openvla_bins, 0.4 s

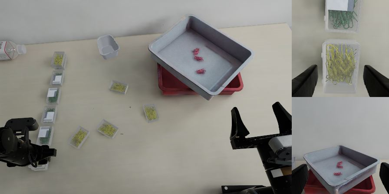R 264 34 513, -14 -88 46, 99 -11 8, 100. L -339 192 670, -1 42 91, 100 -6 4, 61. Camera 721, 1 -49 -87

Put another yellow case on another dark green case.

128 128 128 128 128 128 255 137 112 111 130 132 133 157
